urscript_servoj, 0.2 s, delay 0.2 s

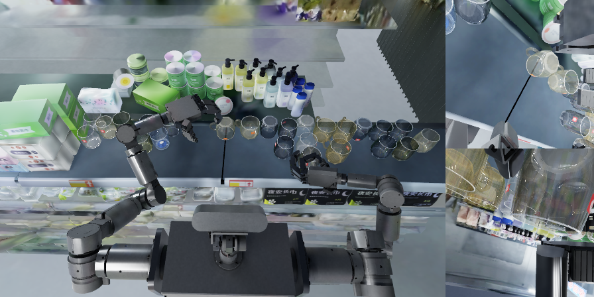R joints -77 64 -79 134 93 -87 59, 434 -343 93, 96 -13 -24, -19 -96 -23, 73, tips -58 -53 144, -87 -146 147, -54 -150 141, -6 -90 63. L joints -136 -105 -112 96 -56 -91 -128, 498 105 211, -10 -21 -97, 82 -58 4, 99, tips -59 60 142, -81 168 130, -61 199 127, -11 105 33. Camera -160 7 1013, 57 2 -82, 2 -100 -1
servoj([-1.3511, 1.1222, -1.3832, 2.3426, 1.6180, -1.5105, 1.0334]) # right
rq_move(104) # right
set_thumb([-0.058, -0.053, 0.144]) # right
set_index([-0.087, -0.146, 0.147]) # right
set_middle([-0.054, -0.150, 0.141]) # right
set_ring([-0.006, -0.090, 0.063]) # right
servoj([-2.3792, -1.8365, -1.9588, 1.6812, -0.9787, -1.5910, -2.2361]) # left
rq_move(59) # left
set_thumb([-0.059, 0.060, 0.142]) # left
set_index([-0.081, 0.168, 0.130]) # left
set_middle([-0.061, 0.199, 0.127]) # left
set_ring([-0.011, 0.105, 0.033]) # left

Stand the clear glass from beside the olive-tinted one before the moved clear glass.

servoj([-1.3790, 1.1185, -1.3764, 2.3706, 1.5860, -1.4885, 1.0436]) # right
rq_move(212) # right
set_thumb([-0.058, -0.052, 0.145]) # right
set_index([-0.086, -0.145, 0.146]) # right
set_ring([-0.006, -0.090, 0.064]) # right
rq_move(54) # left
set_index([-0.080, 0.168, 0.130]) # left
set_middle([-0.061, 0.198, 0.127]) # left
set_ring([-0.011, 0.105, 0.032]) # left
